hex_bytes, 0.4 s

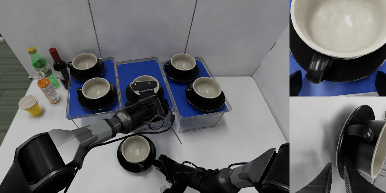R 45 688 215, -64 63 44, -52 -78 35, 15. L 3 573 390, -5 82 58, 100 0 9, 95. Camera 732, 0 79 61, 100 0 0

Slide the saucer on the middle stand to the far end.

800800800800800800DCD87C7D087C8008008000DD
